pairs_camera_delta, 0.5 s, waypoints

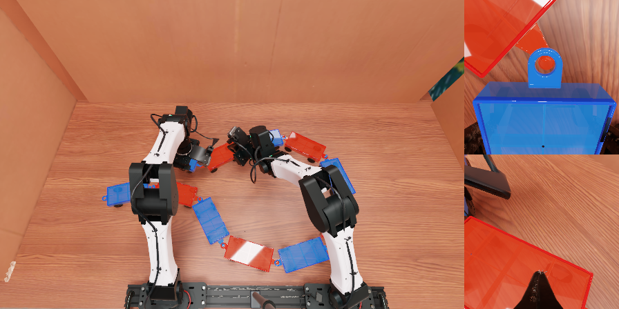R -7 -26 959, -69 -15 71, 56 -74 38, 0. L -167 25 943, 1 47 88, -25 86 -45, 70. Camera 890, -2 -48 -88

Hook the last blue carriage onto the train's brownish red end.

R: position x=+2 y=+7 z=+7 rotation rx=-1.4 ry=+0.9 rz=+0.1 | L: position x=-1 y=+0 z=+0 rotation rx=+0.3 ry=+0.1 rz=-0.3 grip=-11
